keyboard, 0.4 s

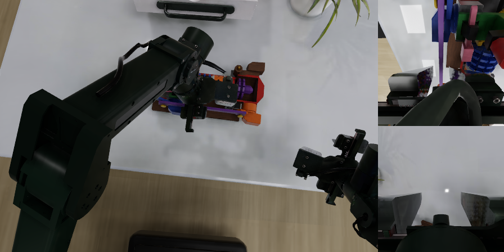R 331 621 90, 14 83 55, -20 56 -80, 58. L 33 644 207, 32 94 -9, 13 5 99, 29. Camera 773, 0 97 24, 100 0 0

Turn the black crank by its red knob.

L> a4 r10 w1 z4
